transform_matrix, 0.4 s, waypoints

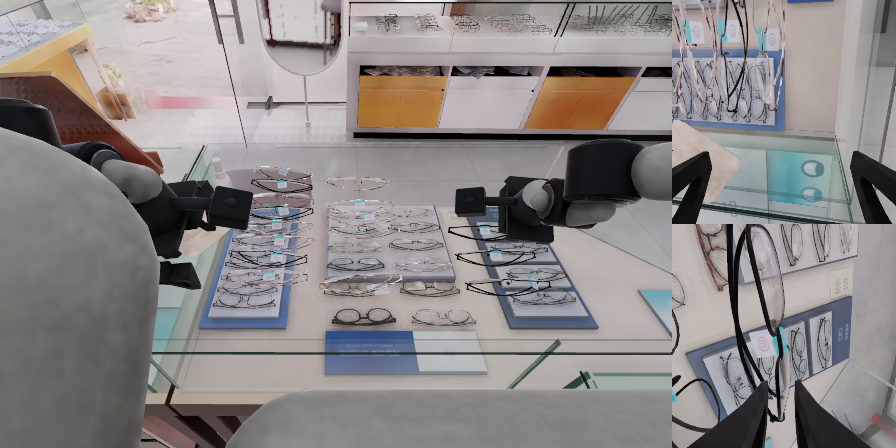R 475 -236 245, 46 -7 -89, 87 -14 47, 16. L 354 250 315, 17 -17 -97, -99 0 -17, 89. Base. Camera 64 61 668, 70 1 -71, 0 -100 -1
right matrix: 0.157 0.874 0.460 0.475 0.988 -0.139 -0.072 -0.236 0.001 0.465 -0.885 0.245; gripper: 0.016
left matrix: -0.032 -0.985 0.168 0.354 -0.985 0.003 -0.170 0.250 0.167 -0.171 -0.971 0.315; gripper: 0.089
base: 0.000 0.000 0.000

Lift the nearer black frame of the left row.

right matrix: 0.160 0.876 0.455 0.477 0.987 -0.143 -0.074 -0.237 0.000 0.461 -0.887 0.245; gripper: 0.018
left matrix: -0.031 -0.984 0.175 0.355 -0.986 0.002 -0.166 0.251 0.163 -0.178 -0.970 0.315
